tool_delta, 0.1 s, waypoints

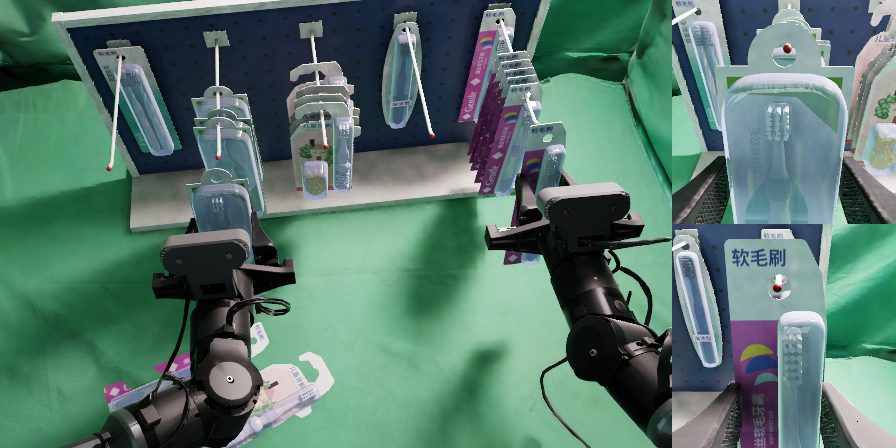R 217 648 412, -10 23 97, 99 0 10, 40. L -138 652 362, -12 23 97, 99 2 12, 59. Camera 908, -2 87 49, 100 2 0

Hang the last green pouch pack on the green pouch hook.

R500500500500499501489 L503505508499500500484
